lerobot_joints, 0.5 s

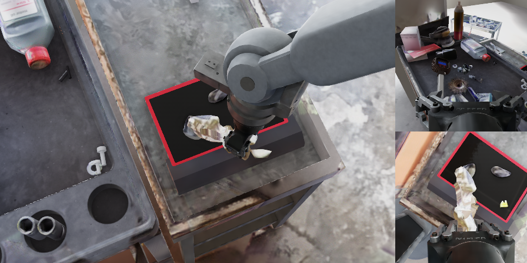R joints -137 -67 72 112 137 -41 28, 338 -104 -45, -4 0 -100, 72 -69 -3, 34. L joints 143 -53 -112 -121 -53 35 52, 291 455 174, 73 -33 -59, -38 -92 5, 102. Camera 79 25 865, 31 -6 -95, -18 -98 0
{"right_j1.pos": -137.1, "right_j2.pos": -67.0, "right_j3.pos": 72.0, "right_j4.pos": 112.2, "right_j5.pos": 136.7, "right_j6.pos": -40.6, "right_j7.pos": 28.1, "right_grip.pos": 33, "left_j1.pos": 143.3, "left_j2.pos": -53.4, "left_j3.pos": -112.1, "left_j4.pos": -121.4, "left_j5.pos": -53.2, "left_j6.pos": 34.6, "left_j7.pos": 52.4, "left_grip.pos": 100}

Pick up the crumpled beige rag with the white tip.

{"right_j1.pos": -131.8, "right_j2.pos": -76.8, "right_j3.pos": 64.2, "right_j4.pos": 107.5, "right_j5.pos": 112.7, "right_j6.pos": -39.8, "right_j7.pos": 3.2, "right_grip.pos": 0, "left_j1.pos": 143.3, "left_j2.pos": -53.4, "left_j3.pos": -112.1, "left_j4.pos": -121.4, "left_j5.pos": -53.2, "left_j6.pos": 34.6, "left_j7.pos": 52.4, "left_grip.pos": 100}
